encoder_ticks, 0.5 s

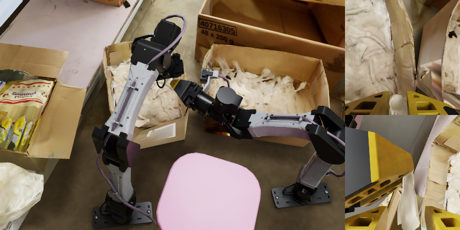R joints 55 94 57 39 7 67, 305 99 300, 67 74 6, 32 -21 -92, 32. L joints -30 102 125 -82 0 -30, 348 106 318, 44 -25 -86, -6 -97 25, 14. Camera -310 177 1145, 51 -6 -86, -11 -99 0
2676,3112,2702,2496,2133,2807,32,1704,3210,3465,1117,2049,1708,14

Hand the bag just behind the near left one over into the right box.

2673,3115,2702,2494,2130,2811,0,1704,3210,3466,1119,2047,1709,8
